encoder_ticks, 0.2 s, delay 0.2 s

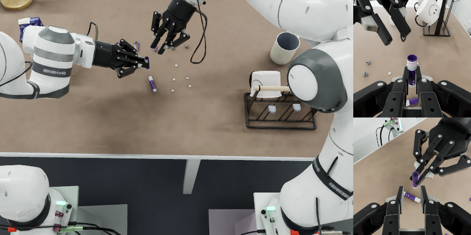R joints 9 26 21 -91 38 97 -117, 450 33 176, -55 51 -65, 69 73 -1, 29. L joints 0 -6 -22 -145 -91 121 135, 422 76 132, 6 -91 -41, -100 -7 0, 12. Camera -146 -27 998, 40 0 -91, 2 -100 1
2151,2338,2287,1008,2479,3156,716,29,2050,1981,1793,397,1008,3422,3580,12

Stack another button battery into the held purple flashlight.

2119,2345,2262,947,2461,3161,615,29,2050,1981,1793,397,1008,3422,3580,0
